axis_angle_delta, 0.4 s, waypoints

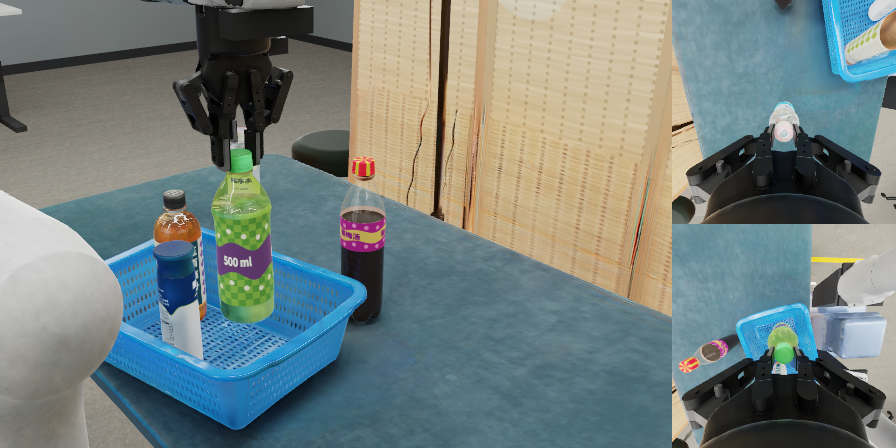R 312 -74 315, -2 -1 -100, -100 1 2, 29. L 539 301 211, 0 -1 -100, -100 0 0, 28. Camera -86 -758 569, 56 72 -40, 79 -61 0

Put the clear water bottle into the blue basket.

right position: -2.3 0.5 -6.2; rotation: 0.38 -0.59 -0.71 1.5; gripper: 0.0
left position: 0.1 0.0 -0.2; rotation: -0.32 0.13 -0.94 0.2; gripper: 0.0
